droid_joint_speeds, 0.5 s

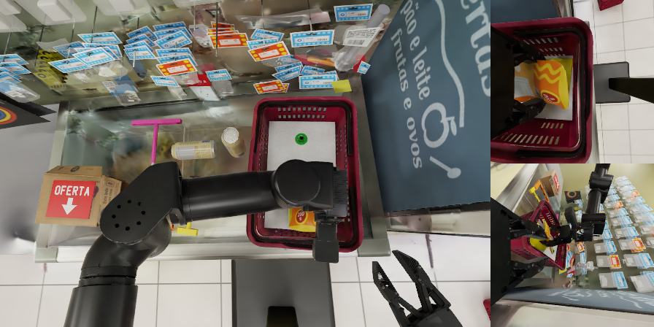R joints 77 -37 -10 -125 -25 -41 10, 216 -240 263, 89 45 -13, 44 -89 -6, 47. L joints -80 6 -102 -85 -16 -11 -79, 347 -96 148, 0 5 -100, 8 100 5, 76. Camera 296 -6 882, 24 12 -96, -1 -99 -13

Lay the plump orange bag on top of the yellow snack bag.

[0.00, 0.00, 0.00, 0.00, 0.00, 0.00, 0.00, 0.54, 0.09, 0.01, 0.08, 0.03, -0.09, -0.04, -0.05, 0.66]
